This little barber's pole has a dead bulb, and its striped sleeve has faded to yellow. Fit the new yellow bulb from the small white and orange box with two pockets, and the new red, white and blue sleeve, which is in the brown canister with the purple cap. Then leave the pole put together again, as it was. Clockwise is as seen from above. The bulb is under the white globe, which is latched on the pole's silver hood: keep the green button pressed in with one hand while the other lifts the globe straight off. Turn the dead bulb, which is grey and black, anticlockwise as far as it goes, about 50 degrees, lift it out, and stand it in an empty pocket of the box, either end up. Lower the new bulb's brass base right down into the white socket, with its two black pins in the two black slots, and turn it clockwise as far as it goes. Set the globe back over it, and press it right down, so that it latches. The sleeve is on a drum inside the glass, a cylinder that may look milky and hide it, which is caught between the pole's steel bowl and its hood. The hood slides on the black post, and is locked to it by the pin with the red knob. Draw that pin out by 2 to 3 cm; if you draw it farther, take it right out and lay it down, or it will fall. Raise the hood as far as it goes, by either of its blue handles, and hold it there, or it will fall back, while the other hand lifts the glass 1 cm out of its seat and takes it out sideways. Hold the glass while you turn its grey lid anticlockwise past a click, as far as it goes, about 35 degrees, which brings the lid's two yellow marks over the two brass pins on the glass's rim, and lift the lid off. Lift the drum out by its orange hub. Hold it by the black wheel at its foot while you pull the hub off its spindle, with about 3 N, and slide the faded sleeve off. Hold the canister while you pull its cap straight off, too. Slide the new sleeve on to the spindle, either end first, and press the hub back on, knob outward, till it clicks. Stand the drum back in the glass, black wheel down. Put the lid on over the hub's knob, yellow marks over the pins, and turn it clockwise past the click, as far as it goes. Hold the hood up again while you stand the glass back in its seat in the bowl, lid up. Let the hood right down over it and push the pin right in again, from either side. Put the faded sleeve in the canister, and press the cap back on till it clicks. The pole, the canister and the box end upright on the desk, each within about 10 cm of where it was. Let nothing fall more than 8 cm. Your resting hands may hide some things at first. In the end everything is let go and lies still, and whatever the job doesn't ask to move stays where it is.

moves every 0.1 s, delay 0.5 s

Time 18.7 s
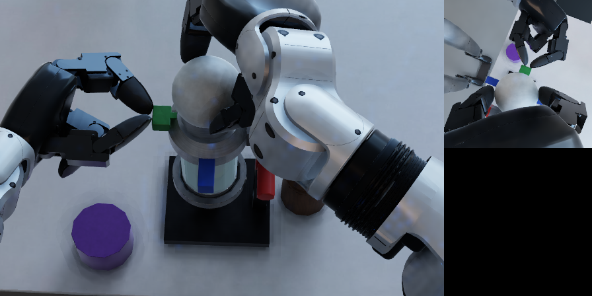C563 R501655348461591487468500595058e541629298 L485669348598517495505501600005e445654284

R500503499
R500502499
R500502499
R500502499
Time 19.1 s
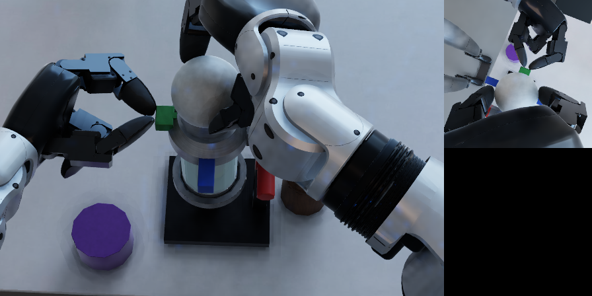C563 R501655348461591487468499595058e541629298 L486669348598518495505501600005e445654284

R500502499
R500499499
R500496500
R500496500
R500493500
R500490500
R500489500
R500491500
R500493501
R500493501
